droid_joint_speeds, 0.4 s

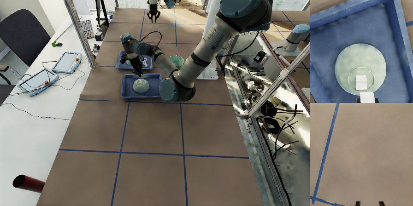R joints 59 -90 116 -89 127 115, 449 -506 177, 0 0 -100, -97 -25 0, 30. L joints -48 -132 -87 -72 -130 -29, 523 229 134, -23 6 -97, -28 -96 0, 22. Camera 382 1126 999, 2 -59 -81, -100 -3 0

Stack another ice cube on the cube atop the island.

[0.00, 0.00, 0.00, 0.00, 0.00, 0.00, 0.66, 0.00, 0.00, 0.00, 0.00, 0.00, 0.00, 1.00]
